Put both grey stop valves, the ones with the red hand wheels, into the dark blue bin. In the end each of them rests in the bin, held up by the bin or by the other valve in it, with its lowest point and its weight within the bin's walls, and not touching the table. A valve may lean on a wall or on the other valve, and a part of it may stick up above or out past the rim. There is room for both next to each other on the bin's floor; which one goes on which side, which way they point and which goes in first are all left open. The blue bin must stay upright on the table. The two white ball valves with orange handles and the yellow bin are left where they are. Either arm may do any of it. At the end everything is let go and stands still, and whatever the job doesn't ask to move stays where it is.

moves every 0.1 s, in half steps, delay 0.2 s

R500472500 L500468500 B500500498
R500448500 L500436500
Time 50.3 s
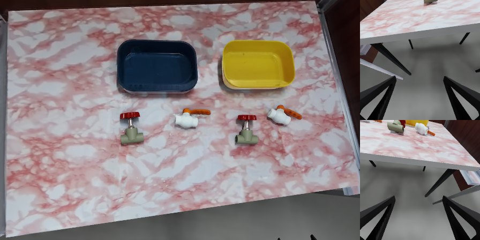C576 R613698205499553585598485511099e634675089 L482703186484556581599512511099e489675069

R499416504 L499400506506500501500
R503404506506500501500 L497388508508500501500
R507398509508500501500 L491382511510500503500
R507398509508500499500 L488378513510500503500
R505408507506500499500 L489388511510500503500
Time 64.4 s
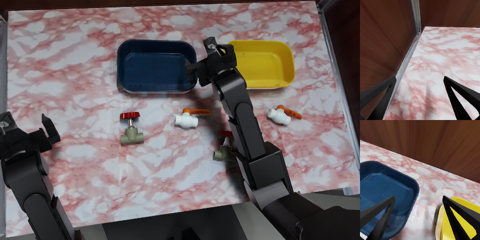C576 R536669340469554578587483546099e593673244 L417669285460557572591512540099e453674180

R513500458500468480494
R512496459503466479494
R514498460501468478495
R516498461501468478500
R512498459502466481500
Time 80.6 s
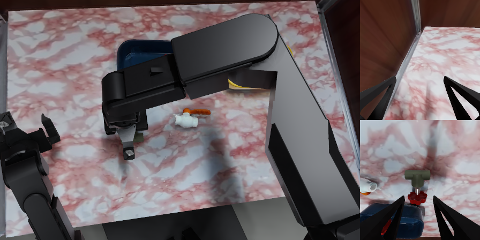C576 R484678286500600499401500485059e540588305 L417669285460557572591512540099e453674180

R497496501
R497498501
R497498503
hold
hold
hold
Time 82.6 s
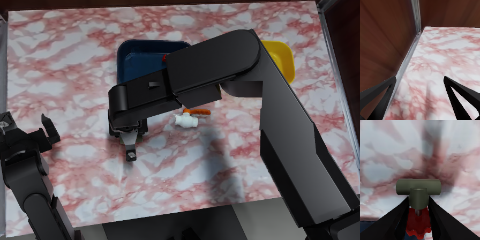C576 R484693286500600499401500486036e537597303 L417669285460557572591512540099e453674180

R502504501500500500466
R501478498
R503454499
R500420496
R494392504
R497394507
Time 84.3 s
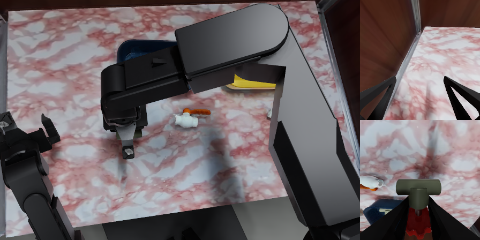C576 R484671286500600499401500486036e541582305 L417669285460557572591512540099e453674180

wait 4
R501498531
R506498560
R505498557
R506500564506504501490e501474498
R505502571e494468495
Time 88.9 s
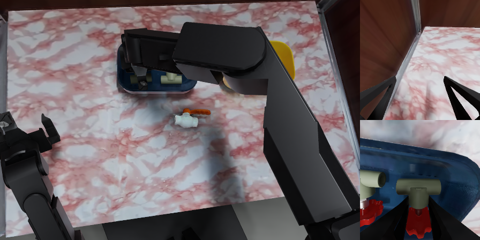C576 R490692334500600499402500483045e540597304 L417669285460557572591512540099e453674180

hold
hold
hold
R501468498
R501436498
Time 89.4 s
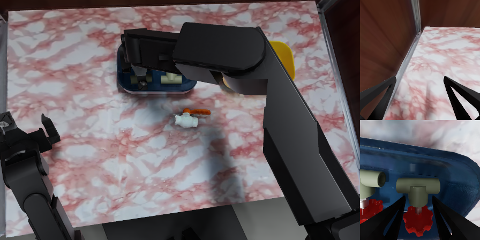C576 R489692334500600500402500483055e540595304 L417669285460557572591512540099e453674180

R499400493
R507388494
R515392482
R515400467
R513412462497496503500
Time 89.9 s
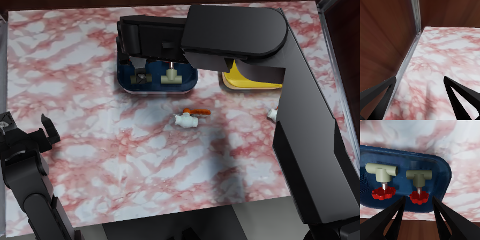C576 R490672334502600501401502484055e544583306 L417669285460557572591512540099e453674180

R511420467498496504500
R509452480
R507480490
R508494497
R508496497
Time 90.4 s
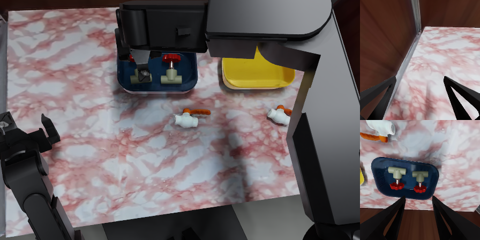C576 R491657328501600501402501482055e551572307 L417669285460557572591512540099e453674180

R510496498
R510496498
R505496498
R501498498
hold
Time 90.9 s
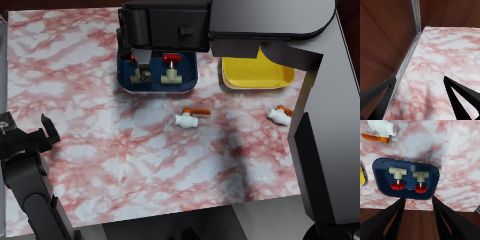C576 R493658328500600500401501483055e552572307 L417669285460557572591512540099e453674180

hold
hold
hold
hold
hold
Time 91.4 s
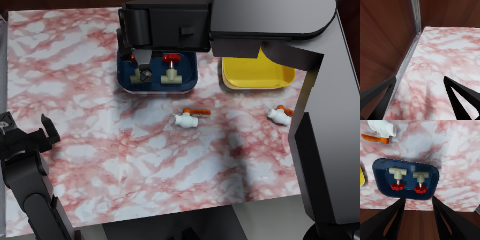C576 R492657328500600500402500483055e552572307 L417669285460557572591512540099e453674180

hold
hold
hold
hold
hold
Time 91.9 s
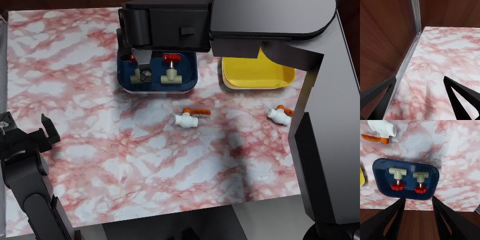C576 R492657328500600500402500483055e552572307 L417669285460557572591512540099e453674180

hold
hold
hold
hold
hold
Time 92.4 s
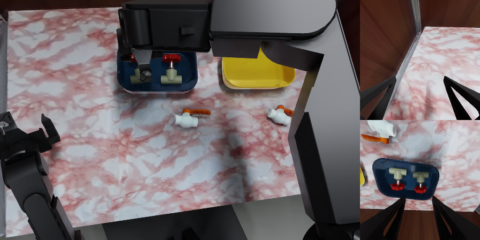C576 R492657328500600500402500483055e552572307 L417669285460557572591512540099e453674180

done
